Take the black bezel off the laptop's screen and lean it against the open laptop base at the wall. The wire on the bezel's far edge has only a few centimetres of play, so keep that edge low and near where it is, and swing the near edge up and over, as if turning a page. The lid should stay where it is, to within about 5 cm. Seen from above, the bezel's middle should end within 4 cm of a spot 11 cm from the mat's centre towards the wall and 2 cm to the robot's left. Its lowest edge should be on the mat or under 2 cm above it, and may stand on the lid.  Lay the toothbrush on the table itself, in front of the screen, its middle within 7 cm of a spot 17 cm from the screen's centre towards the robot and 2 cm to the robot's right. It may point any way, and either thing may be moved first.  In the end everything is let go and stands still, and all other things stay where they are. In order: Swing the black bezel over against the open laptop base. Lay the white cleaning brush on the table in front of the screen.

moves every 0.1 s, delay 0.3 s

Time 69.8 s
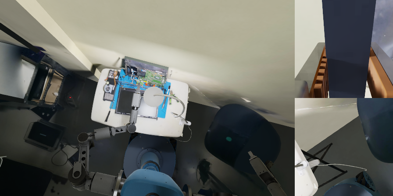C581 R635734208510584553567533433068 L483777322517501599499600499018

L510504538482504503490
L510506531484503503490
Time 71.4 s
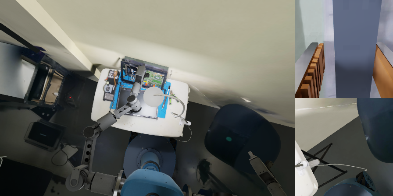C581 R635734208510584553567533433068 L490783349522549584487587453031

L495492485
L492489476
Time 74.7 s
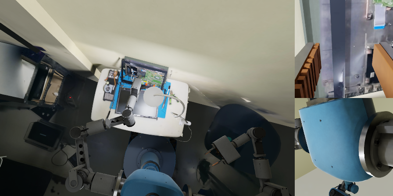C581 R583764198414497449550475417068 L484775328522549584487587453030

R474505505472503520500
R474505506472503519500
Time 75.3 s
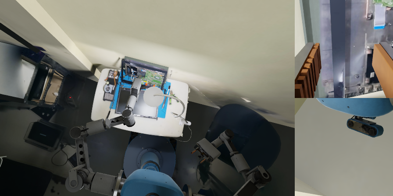C581 R567767202427436476561453436068 L484775328522549584487587453030

R479508519472504520500
R480509521471504520500
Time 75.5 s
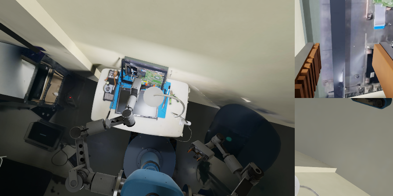C581 R562768205436423493567449445068 L484775328522549584487587453030

R480511524471504519500
R481513527472504519500
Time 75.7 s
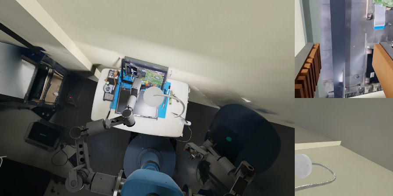C581 R557770209448415512573449453068 L484775328522549584487587453030

R482516531472505519500
R482519534471505518500
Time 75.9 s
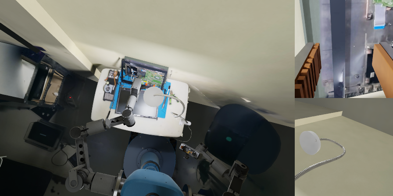C581 R553772215461414532578451462068 L484775328522549584487587453030

R482523537471504518500
R482526540471504519500
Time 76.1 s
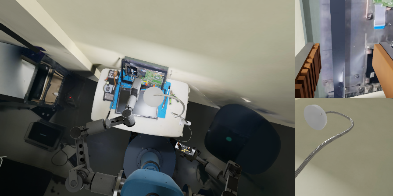C581 R550776221475418551583455468068 L484775328522549584487587453030

R482530541471505518495
R482533541471505517495
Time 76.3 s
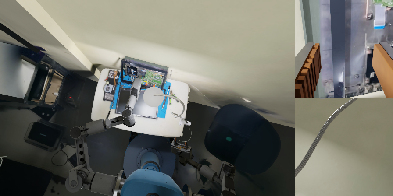C581 R546780229487428568588460475068 L484775328522549584487587453030

R482537541471505517500
R482539541471505518500
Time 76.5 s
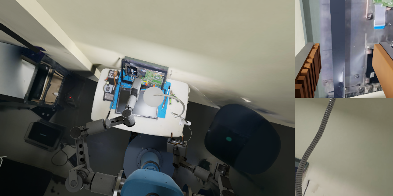C581 R543787238499443582592468479066 L484775328522549584487587453030

R482541540471504517500
R482543540471504516500
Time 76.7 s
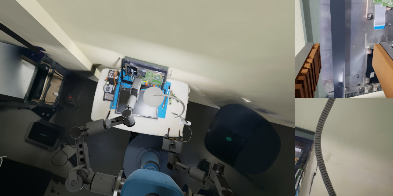C581 R539795247508463593595475482065 L484775328522549584487587453030

R485540535474504515500
R486536530476503513500
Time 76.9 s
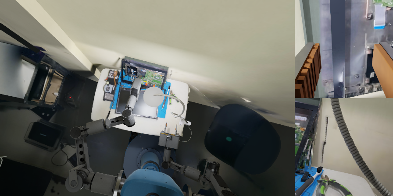C581 R536804256515486598597484483065 L484775328522549584487587453030

R490528524481502510500
R493521519485502508500
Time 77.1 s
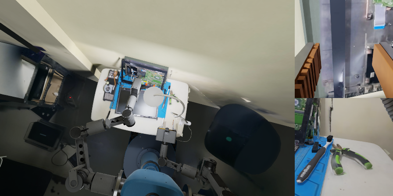C581 R533813264519507598598491482065 L484775328522549584487587453030

R496513512490502505500
R497507507494501503500
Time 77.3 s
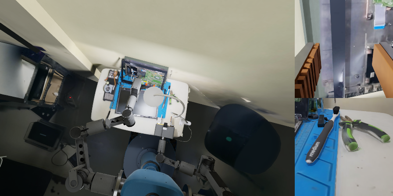C581 R531820269519524595598496481065 L484775328522549584487587453030

R499503503
hold
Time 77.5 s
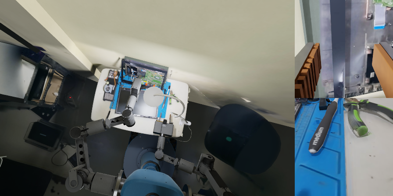C581 R530823272520532593598499480065 L484775328522549584487587453030

hold
hold
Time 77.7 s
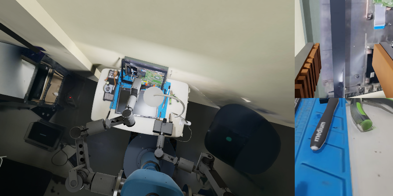C581 R530824272519535592598499480065 L484775328522549584487587453030

R500503507
R501505514
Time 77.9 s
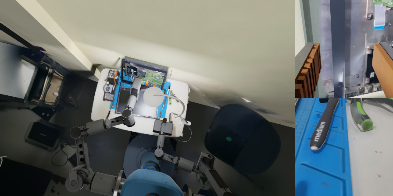C581 R530824272520535592598499480065 L484775328522549584487587453030

R501507522501498500500
R501508528
R501507524500498500500
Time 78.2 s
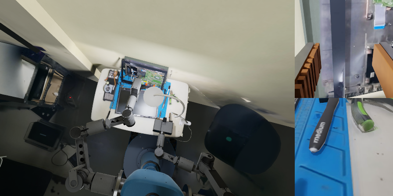C581 R530825275519535592598499480065 L484775328522549584487587453030

R500505519
R501506512
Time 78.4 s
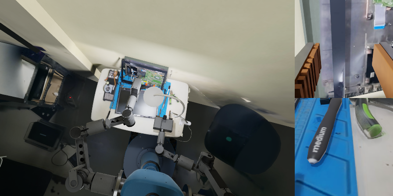C581 R531827281518534592598499481065 L484775328522549584487587453030

R500506507
R500503503500500500460
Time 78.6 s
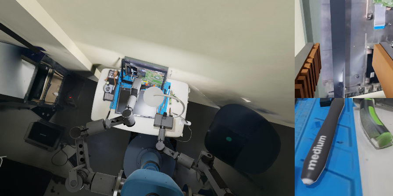C581 R531829285517534592598499482065 L484775328522549584487587453030

R500501501500500500460
R500501500500500500460
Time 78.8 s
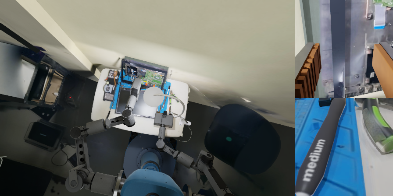C581 R531830287517534593598500482065 L484775328522549584487587453030

R500500500500500500472
R500500500500500500489
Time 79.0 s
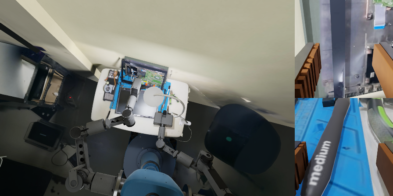C581 R530830287516534593599500483029 L484775328522549584487587453030

R500500500500500500489
R500500500500500500489
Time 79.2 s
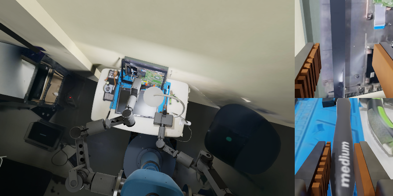C581 R530830287516534593599500483013 L484775328522549584487587453030

hold
hold
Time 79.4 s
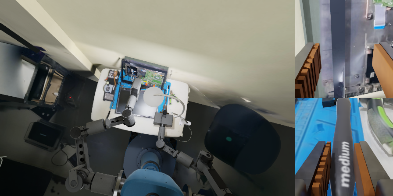C581 R530830287516534593599500483013 L484775328522549584487587453030

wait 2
R499495497
R499490494
R497489482
R496489471
R491491464500498500490
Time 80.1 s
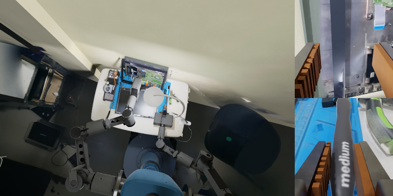C581 R530828286516534593599500483013 L484775328522549584487587453030

R487493461500497500490
R483497466499488500490
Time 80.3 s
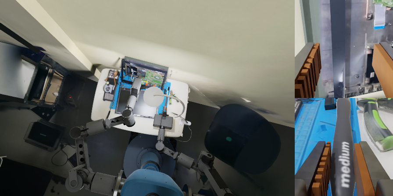C581 R529826280516534593598500483013 L484775328522549584487587453030

R479499472499479500490
R480502474500476500490
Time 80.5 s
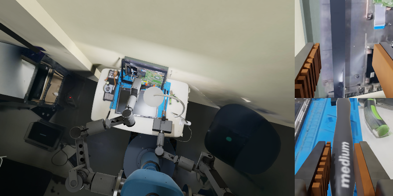C581 R526824271514534593599499485013 L484775328522549584487587453030

R477503474500476500490
R476503474500476500490
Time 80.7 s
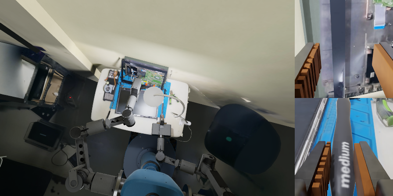C581 R521823265500535594600499501013 L484775328522549584487587453030

R476503474500476500490
R476503475500476500490
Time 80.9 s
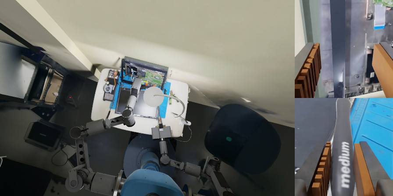C581 R515824260482535592598500519013 L484775328522549584487587453030

R475502475500476500490
R475502474500476500490
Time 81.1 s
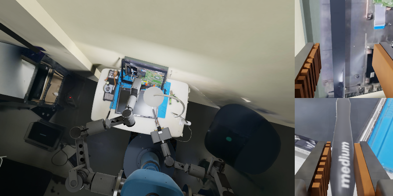C581 R510824254466535587593500537013 L484775328522549584487587453030

R475502474500477500490
R478502477500478500490
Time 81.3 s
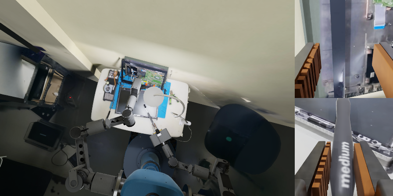C581 R504824249450535580585500553013 L484775328522549584487587453030

R481503480500479500490
R486509489500487500490
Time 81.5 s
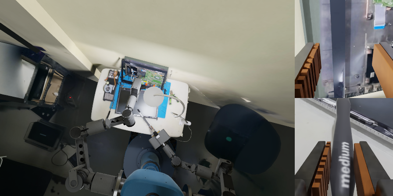C581 R498825243437535570574500567013 L484775328522549584487587453030

R490515496500495500490
R494513499
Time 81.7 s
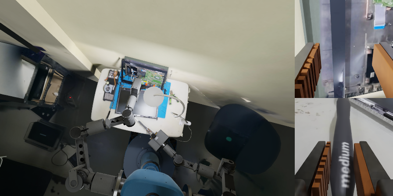C581 R493825238426534558562500578013 L484775328522549584487587453030

R496509499
R499505500
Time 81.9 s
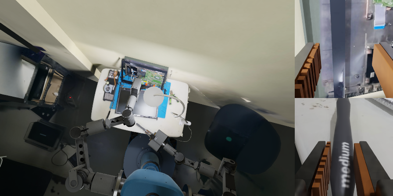C581 R492829238425535556559500580013 L484775328522549584487587453030

hold
hold
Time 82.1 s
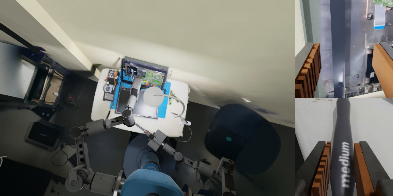C581 R491830238424535555559500581013 L484775328522549584487587453030

hold
R500500500500500500517
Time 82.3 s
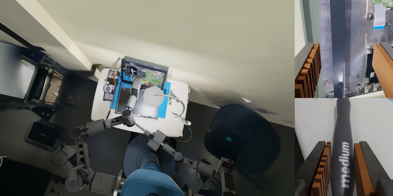C581 R491831238424534555559499581013 L484775328522549584487587453030

R500500500500500500517
R500500500500500500506
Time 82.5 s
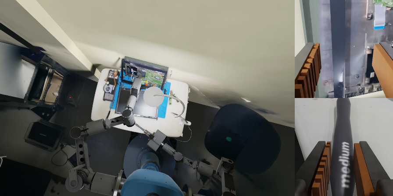C581 R491831238424534555559499581013 L484775328522549584487587453030

hold
hold
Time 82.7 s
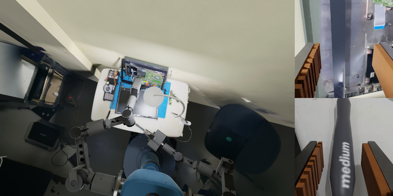C581 R491831238424534555559499581029 L484775328522549584487587453030

hold
R503495498
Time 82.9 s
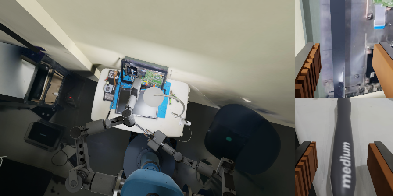C581 R491831238424534555559499581029 L484775328522549584487587453030

R507490495
R511485493
R514481491
R516480490
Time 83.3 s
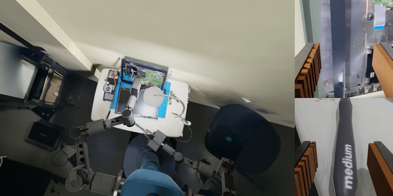C581 R492829237424534555558499581029 L484775328522549584487587453030

R515481490
R511488494
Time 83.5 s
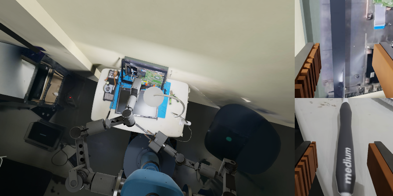C581 R495824235424534555558499581029 L484775328522549584487587453030

R507493497
R503497499
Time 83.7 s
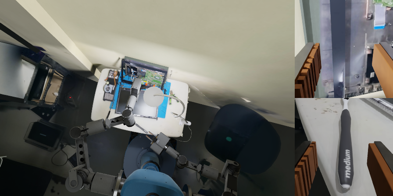C581 R498820232424534555558499581029 L484775328522549584487587453030

hold
hold
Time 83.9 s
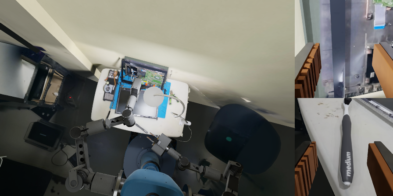C581 R499819232424535555559500581029 L484775328522549584487587453030

hold
hold
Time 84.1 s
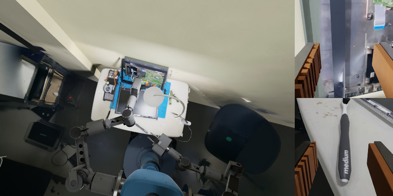C581 R499818232424535555559500581029 L484775328522549584487587453030

hold
hold
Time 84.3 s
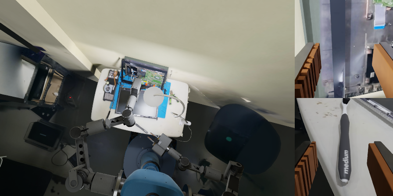C581 R499818232424535555559500581029 L484775328522549584487587453030

hold
hold
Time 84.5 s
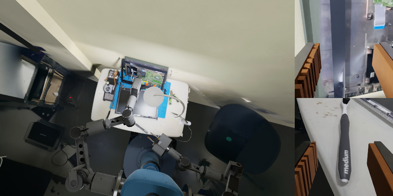C581 R499818232424535555559500581029 L484775328522549584487587453030

hold
hold
